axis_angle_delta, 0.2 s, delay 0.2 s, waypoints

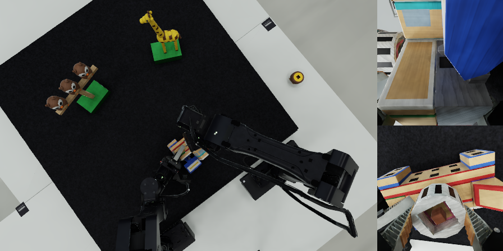R 272 -65 126, 1 28 -96, -16 -95 -28, 57. L 272 7 64, 38 -89 -24, -2 25 -97, 62. Camera 294 -49 833, 5 -3 -100, -57 -82 0

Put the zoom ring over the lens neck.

right position: -0.1 0.3 -1.2; rotation: -0.26 0.02 0.96 0.4; gripper: 3.5
left position: 0.0 0.0 0.0; rotation: 0.33 0.87 0.35 0.3; gripper: 4.1
